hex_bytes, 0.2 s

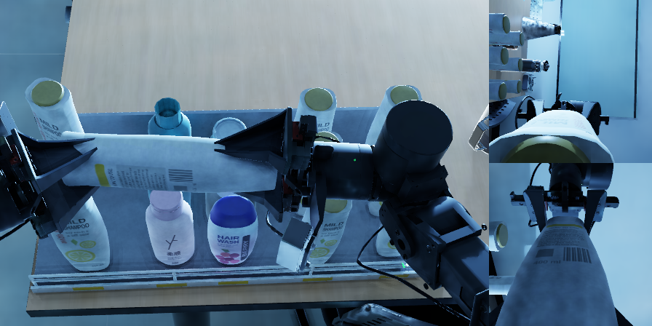R 1 536 327, -100 0 4, 0 -100 0, 59. L -130 537 328, 87 0 49, 0 -100 -1, 49. Camera 872, 3 85 52, 100 -4 0

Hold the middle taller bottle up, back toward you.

7F77FB802800800800C8F7F783C7FC800800800E87
